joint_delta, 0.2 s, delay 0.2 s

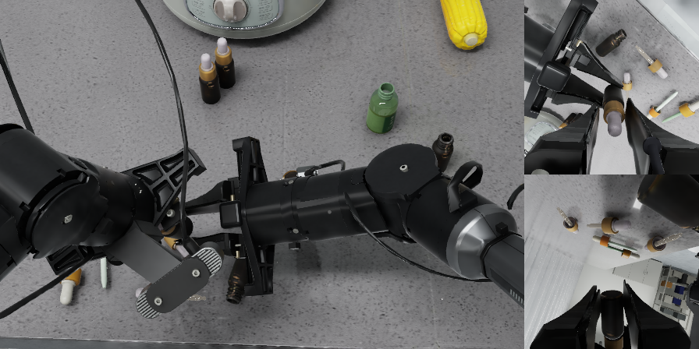R joints 28 106 -71 80 48 53, 309 80 89, 6 89 -44, -93 -11 -35, 22. L joints -37 84 -78 3 64 107, 291 98 139, 38 -20 -90, -48 79 -38, 26. Camera 11 -15 690, 51 4 -86, 3 -100 -2

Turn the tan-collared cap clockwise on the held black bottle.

R503500500501499500490 L500504500497503500516
